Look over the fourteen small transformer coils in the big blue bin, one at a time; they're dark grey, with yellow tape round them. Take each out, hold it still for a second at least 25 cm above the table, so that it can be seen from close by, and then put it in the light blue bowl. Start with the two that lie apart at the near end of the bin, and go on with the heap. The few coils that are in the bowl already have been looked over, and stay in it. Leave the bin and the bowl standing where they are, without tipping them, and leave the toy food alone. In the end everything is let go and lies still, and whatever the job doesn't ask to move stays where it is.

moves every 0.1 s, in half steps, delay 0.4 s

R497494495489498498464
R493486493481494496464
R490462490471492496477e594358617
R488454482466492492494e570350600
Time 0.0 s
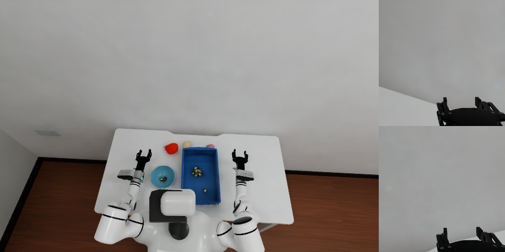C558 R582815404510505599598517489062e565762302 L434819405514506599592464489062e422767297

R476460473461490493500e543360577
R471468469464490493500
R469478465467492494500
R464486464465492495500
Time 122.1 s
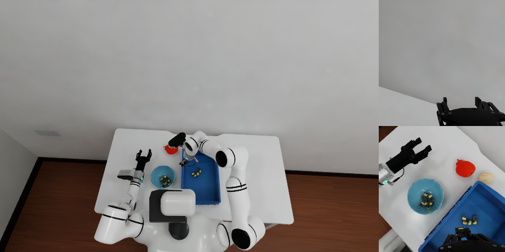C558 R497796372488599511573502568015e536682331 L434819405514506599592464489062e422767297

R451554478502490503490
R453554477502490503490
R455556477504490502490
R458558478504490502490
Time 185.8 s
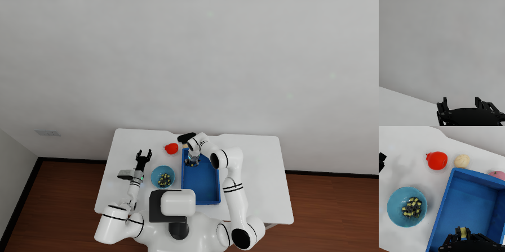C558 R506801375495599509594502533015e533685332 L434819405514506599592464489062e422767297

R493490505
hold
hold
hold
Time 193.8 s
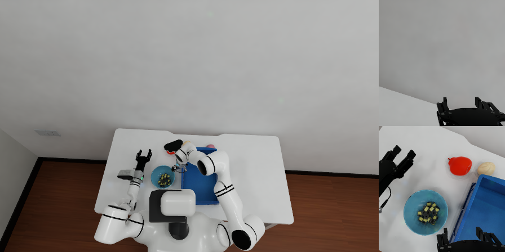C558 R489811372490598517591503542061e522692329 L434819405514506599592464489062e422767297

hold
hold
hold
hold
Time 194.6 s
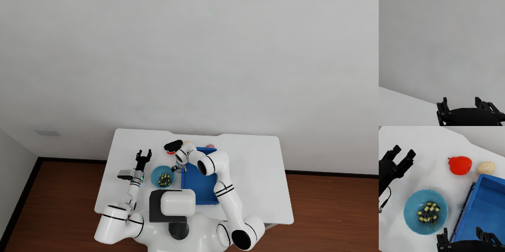C558 R489812372490598516591503542061e522692329 L434819405514506599592464489062e422767297

done
